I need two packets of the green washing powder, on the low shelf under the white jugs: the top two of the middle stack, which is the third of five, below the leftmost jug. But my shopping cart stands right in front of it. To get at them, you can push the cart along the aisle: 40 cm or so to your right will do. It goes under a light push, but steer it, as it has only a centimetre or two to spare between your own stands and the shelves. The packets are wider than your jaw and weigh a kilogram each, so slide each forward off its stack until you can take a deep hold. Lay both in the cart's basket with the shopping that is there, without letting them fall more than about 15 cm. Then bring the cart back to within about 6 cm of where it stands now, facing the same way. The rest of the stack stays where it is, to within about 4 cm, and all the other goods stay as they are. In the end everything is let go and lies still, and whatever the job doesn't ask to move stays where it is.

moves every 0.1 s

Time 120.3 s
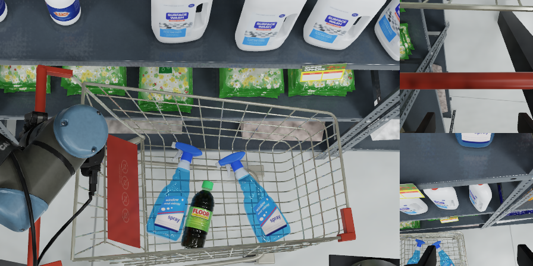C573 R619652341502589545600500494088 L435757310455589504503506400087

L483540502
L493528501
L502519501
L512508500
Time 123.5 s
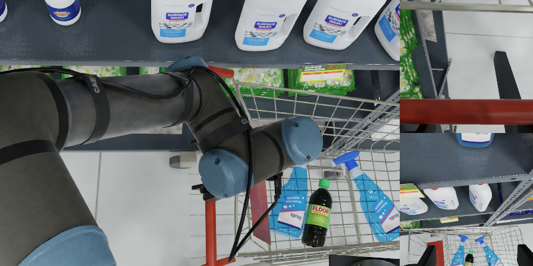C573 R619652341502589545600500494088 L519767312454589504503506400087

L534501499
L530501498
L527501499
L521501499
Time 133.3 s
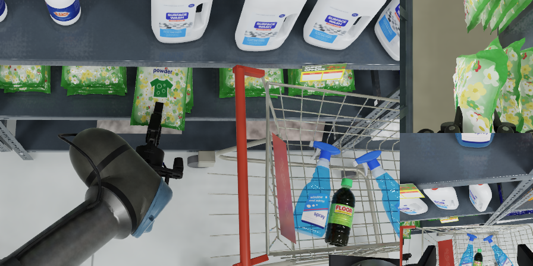C573 R619652341502589545600500494088 L500839369516505599499600495029

L501481499487500503490
L500475497483500503490
L500466496479500504490
L499463495478500504490
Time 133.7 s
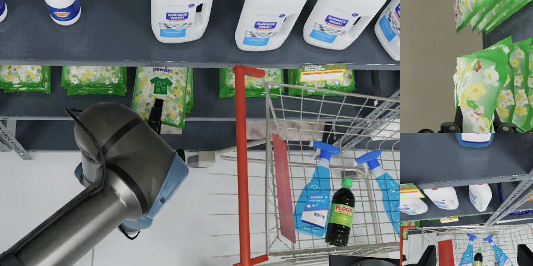C573 R619652341502589545600500494088 L500830368515528595495596473029

L497458491476500504490
L494455487475500504490
L490452481475500504490
L488450479475501505490
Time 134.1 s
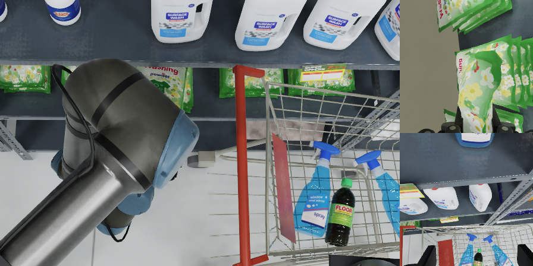C573 R619652341502589545600500494088 L497815362513558581490582443028

L490449474476501504490
L493449472477501504490
L501449466480500503490
L506449462481500503490
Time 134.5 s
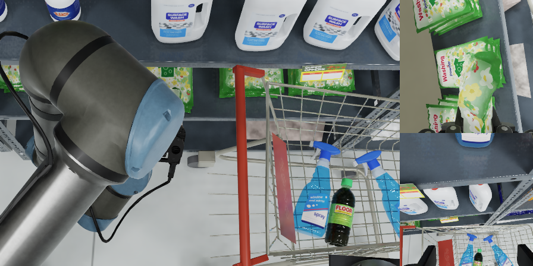C573 R619652341502589545600500494088 L495798350510579560486561422027

L512450458483500503490
L514450457483500503490
L514456463486500502490
L512462468488500502490
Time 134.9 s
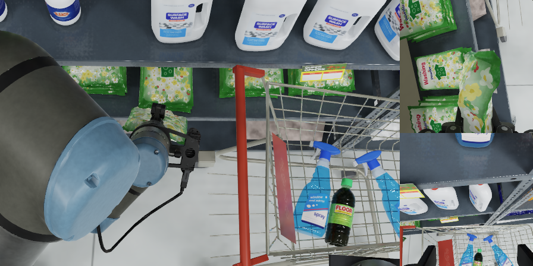C573 R619652341502589545600500494088 L499783335507590542484543411027

L508474479493500501490
L506481486495500501490
L504491495
L503494499
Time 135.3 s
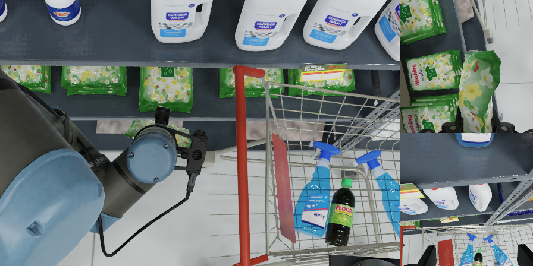C573 R619652341502589545600500494088 L500777330505593536483536408027

L503497502
L502498502
L502498502
L502498502
L502498501
L501498501
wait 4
L501492499
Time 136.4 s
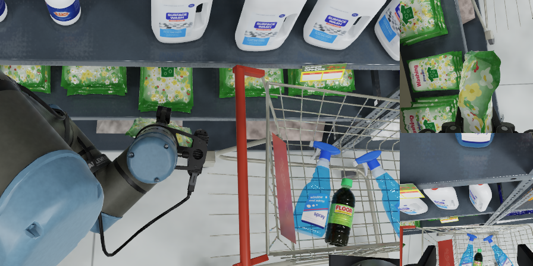C573 R619652341502589545600500494088 L501776330506593537484537409027

L502484499
L503461497
L504445495499499500490
L506426493
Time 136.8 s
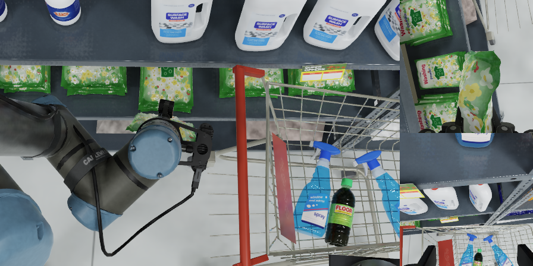C573 R619652341502589545600500494088 L502762329506593536484537408027

L507421493498499500490
L508416493
L508416493498499500490
L515417493
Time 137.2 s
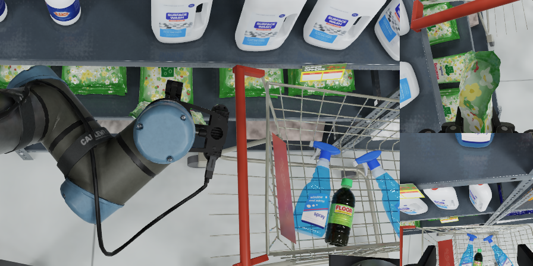C573 R619652341502589545600500494088 L505732327505594534485535407027

L521419494498499500490
L540430495498499500490
L553439496498499501490
L571461497498499501490
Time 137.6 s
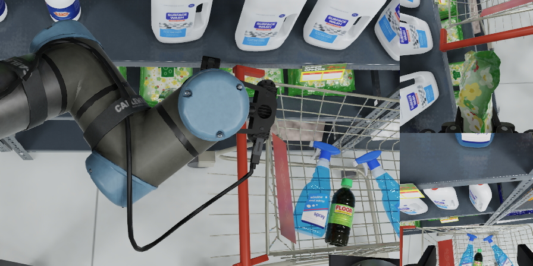C573 R619652341502589545600500494088 L520707326505594533486533407027

L577476499498499501490
L584493500498498500490
L585497501
L584504501499498501490
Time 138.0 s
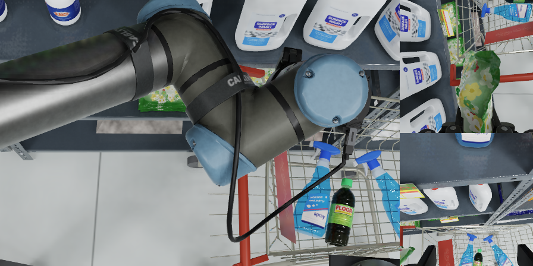C573 R619652341502589545600500494088 L550702327504595531488531406027

L583507502
L581518501499498501490
L579528501
L569547499499498501490
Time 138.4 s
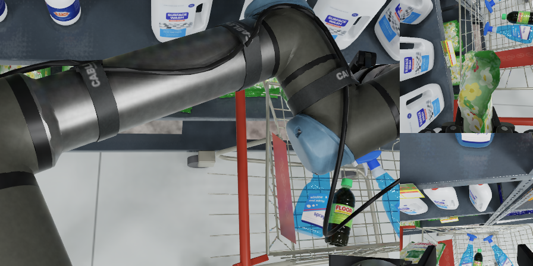C573 R619652341502589545600500494088 L579708329504595530490531405027

L561558499
L545573498500498501490
L536577498501499500490
L526583498502499500490
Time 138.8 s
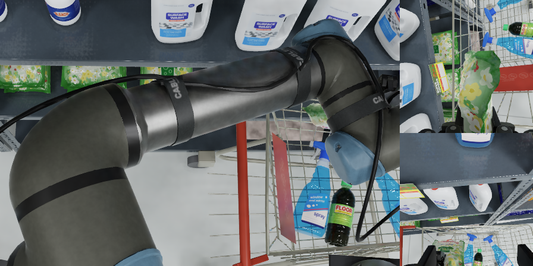C573 R619652341502589545600500494088 L595733330503595531491531405027

L524583497
L522584498502499500490
L522584497
L522584498
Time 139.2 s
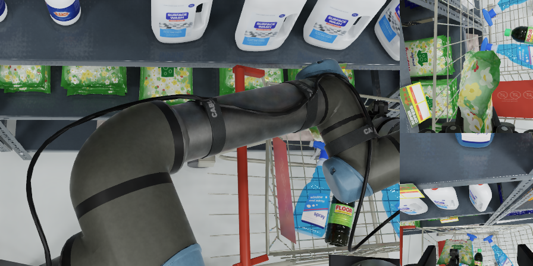C573 R619652341502589545600500494088 L604762329503594533492533406027

L522584497501499500490
L521585498
L522584497502499500490
L520582497502500500490
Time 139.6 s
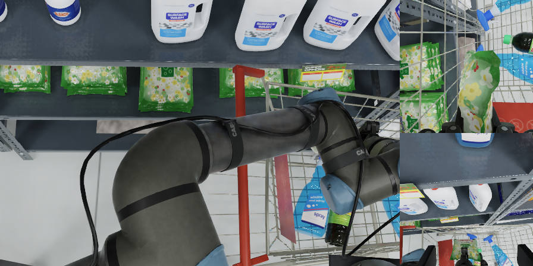C573 R619652341502589545600500494088 L612792329503594535493535406027

L518579496503499500490
L509568495503500500490
L504559494503500500490
L498549492503500501490
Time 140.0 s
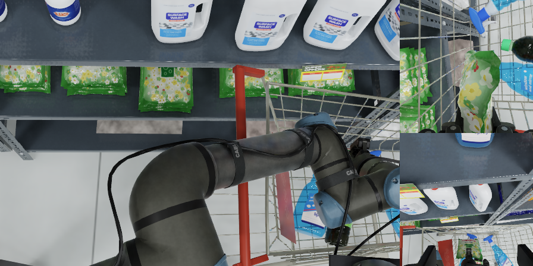C573 R619652341502589545600500494088 L616815328503592538494538408027

L499545492
L497533484497500501540
L497525477492500501540
L497515469487500501540
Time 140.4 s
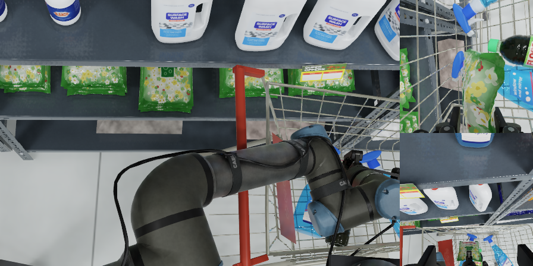C573 R619652341502589545600500494088 L616826322503594534494534406043

L498511469487500502540
L496512468486500502538
L497509470486500502524
L496511472487500502512
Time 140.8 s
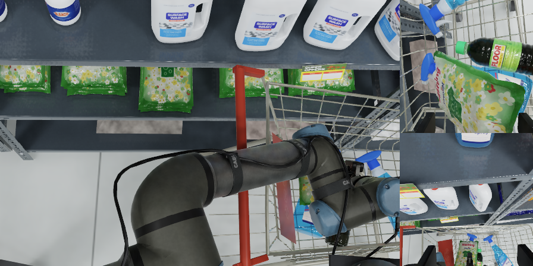C573 R619652341502589545600500494088 L615829311501598518493518402087

L497508477489500502500
L499505487494500501500
L496507493497500501500
L496505499
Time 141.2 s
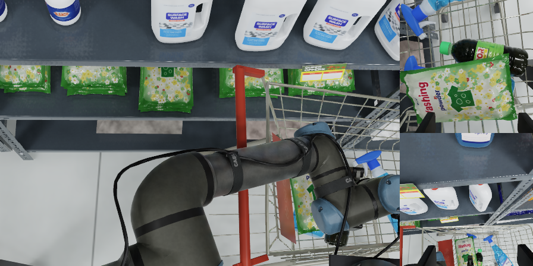C573 R619652341502589545600500494088 L616830307501599511493511401087

L496505499
L498502500
L499502500
L499502499
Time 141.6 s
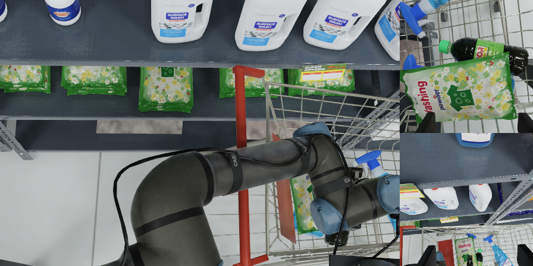C573 R619652341502589545600500494088 L615830307501599511493511401087

L499502499
L498503499
L498503499
L498502499
